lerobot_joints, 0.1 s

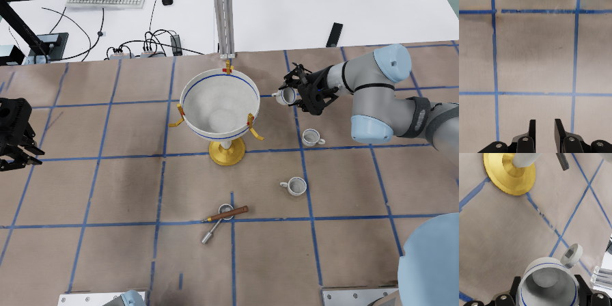R joints 80 -74 109 -144 -55 -138, 651 -190 178, 37 53 -77, 59 50 63, 57. L joints -63 -78 -105 -87 90 116, 421 431 306, 0 0 -100, -100 0 0, 22. Camera 170 -36 814, 42 4 -91, -3 -100 -5
{"right_j1.pos": 80.5, "right_j2.pos": -74.0, "right_j3.pos": 108.9, "right_j4.pos": -144.0, "right_j5.pos": -54.7, "right_j6.pos": -137.6, "right_grip.pos": 64, "left_j1.pos": -63.0, "left_j2.pos": -77.5, "left_j3.pos": -105.1, "left_j4.pos": -86.9, "left_j5.pos": 90.0, "left_j6.pos": 116.1, "left_grip.pos": 25}

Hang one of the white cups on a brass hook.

{"right_j1.pos": 84.2, "right_j2.pos": -65.6, "right_j3.pos": 99.5, "right_j4.pos": -149.5, "right_j5.pos": -42.5, "right_j6.pos": -123.6, "right_grip.pos": 19, "left_j1.pos": -63.0, "left_j2.pos": -77.5, "left_j3.pos": -105.1, "left_j4.pos": -86.9, "left_j5.pos": 90.0, "left_j6.pos": 116.1, "left_grip.pos": 25}
